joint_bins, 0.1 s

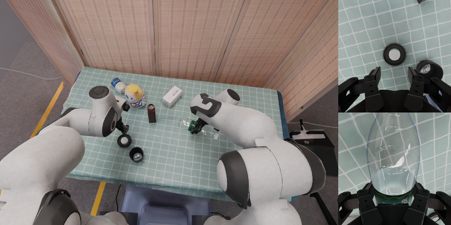R joints 18 14 -13 -132 39 138 46, 500 -147 90, -6 37 -93, -89 41 22, 61. L joints -14 -10 15 -148 4 138 -26, 433 251 172, 0 0 -100, -37 -93 0, 49. Camera 63 7 1041, 48 -1 -88, 3 -100 2

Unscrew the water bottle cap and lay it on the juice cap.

129 126 128 127 131 128 140 65 128 128 128 128 128 128 128 148
